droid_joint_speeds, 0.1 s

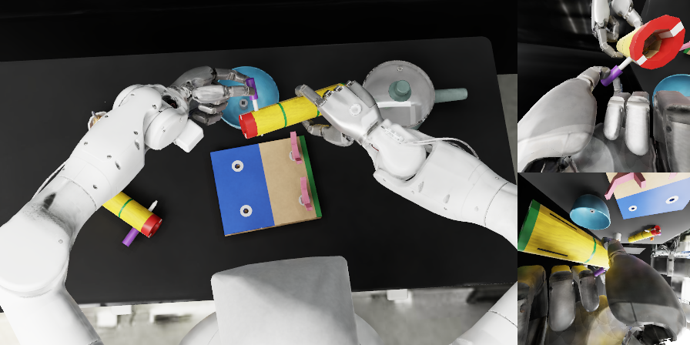R joints 108 -53 -36 97 -99 -33 -11, 541 -113 198, 47 45 -76, -81 -12 -58, 45, tips -59 -64 200, -56 -121 200, -30 -76 98, -10 -80 92, 9 -86 81. L joints 101 -30 -21 69 11 9 -16, 570 -7 251, -15 -98 -14, 59 2 -81, 13, tips -41 85 189, -43 107 190, -25 80 96, -5 82 91, 13 87 82. Camera 124 27 1283, 26 -3 -96, -11 -99 0

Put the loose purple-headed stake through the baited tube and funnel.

[0.02, 0.01, 0.03, -0.04, 0.05, 0.00, 0.01, 0.61, 0.000, 0.000, 0.000, 0.000, 0.000, 0.000, 0.000, 0.000, 0.000, 0.000, 0.000, 0.000, 0.000, 0.000, 0.000, -0.02, -0.02, -0.02, 0.08, -0.03, 0.00, 0.01, 0.94, 0.000, 0.000, 0.000, 0.000, 0.000, 0.000, 0.000, 0.000, 0.000, 0.000, 0.000, 0.000, 0.000, 0.000, 0.000]
